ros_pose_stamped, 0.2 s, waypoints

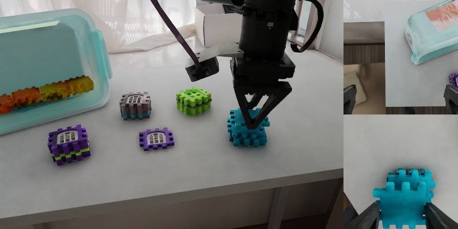R 225 -132 51, -1 5 -100, 97 -23 -2, 44. L 272 363 313, 47 3 -88, 3 -100 -1, 90. Camera -101 6 251, 86 -6 -51, -9 -99 -4
right_pose: {position: {x: 0.2254, y: -0.1322, z: 0.0514}, orientation: {x: -0.784, y: -0.620, z: -0.012, w: 0.021}}
right_gripper: {position: 0.0443}
left_pose: {position: {x: 0.2720, y: 0.3630, z: 0.3131}, orientation: {x: -0.970, y: -0.015, z: -0.241, w: 0.010}}
left_gripper: {position: 0.0896}

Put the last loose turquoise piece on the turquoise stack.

right_pose: {position: {x: 0.2316, y: -0.1327, z: 0.0525}, orientation: {x: -0.781, y: -0.623, z: -0.031, w: 0.021}}
right_gripper: {position: 0.0341}
left_pose: {position: {x: 0.2720, y: 0.3630, z: 0.3132}, orientation: {x: -0.970, y: -0.015, z: -0.241, w: 0.010}}
